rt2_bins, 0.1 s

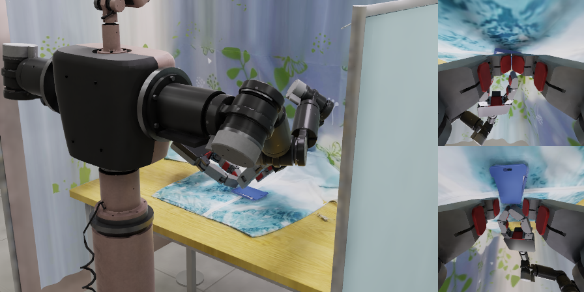R 526 -32 58, 12 69 -72, -99 16 -1, 58. L 541 20 27, 15 -85 -50, 98 18 0, 3. Camera -843 -989 752, 74 59 -33, 62 -78 0

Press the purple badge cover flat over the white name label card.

0 128 126 129 128 128 127 116 128 128 128 128 128 128 248
